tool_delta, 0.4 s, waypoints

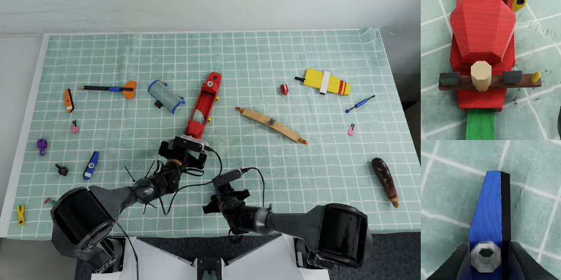R 37 910 156, -15 91 39, 93 0 37, 25. L -71 885 310, 22 69 68, 95 1 -32, 96. Camera 928, 0 93 36, 100 0 0

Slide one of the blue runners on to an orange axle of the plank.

R498500501500500499517 L500500500500500500501
